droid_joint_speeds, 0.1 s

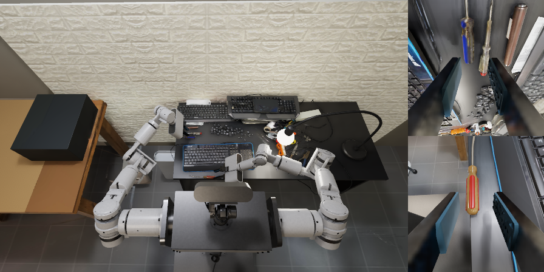R joints -40 72 16 -93 69 53 -24, 321 -9 47, 3 68 -73, 100 -4 0, 34. L joints -143 -92 133 -57 -46 80 -124, 597 173 78, 13 -38 -92, 99 -1 15, 28. Camera -113 38 1283, 49 2 -87, 1 -100 -2

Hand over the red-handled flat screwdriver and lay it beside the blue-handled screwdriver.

[0.00, 0.00, 0.00, 0.00, 0.00, 0.00, 0.00, 0.64, -0.02, -0.01, 0.00, 0.04, 0.00, -0.01, 0.02, 0.71]
